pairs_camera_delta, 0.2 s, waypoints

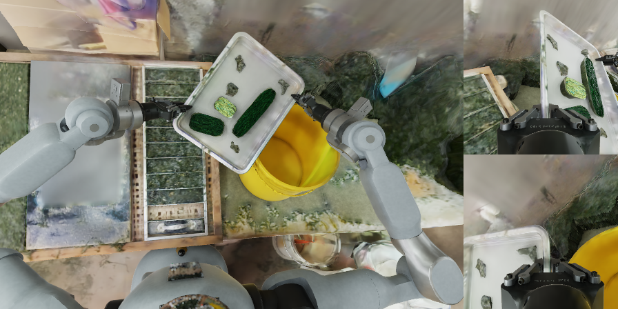R 212 -194 835, -39 -53 75, 60 48 64, 14. L -136 -154 777, 63 -25 73, 74 49 -47, 13. Camera 1106, 19 -35 -91

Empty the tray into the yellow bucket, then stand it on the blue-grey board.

R: position x=+54 y=-6 z=-10 rotation rx=+1.4 ry=-0.2 rz=+5.3 grip=-14 | L: position x=+50 y=-40 z=-5 rotation rx=+0.5 ry=+0.1 rz=+5.0 grip=-13
